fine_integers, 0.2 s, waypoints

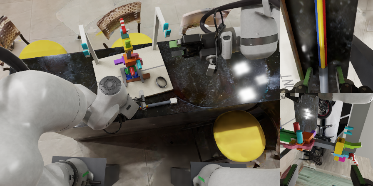R 467 -87 273, -8 97 -24, -15 22 96, 83. L 288 111 16, 0 0 -100, -97 -23 0, 38. Camera 75 5 917, 32 2 -95, 4 -100 -1
46693,-8731,27302,-2615,24316,19182,8348,28833,11096,1638,-24625,19447,6,3792

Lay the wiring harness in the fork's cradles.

46682,-8742,27309,-2608,24331,19182,8325,29039,10909,1645,-24623,19467,-6,3842
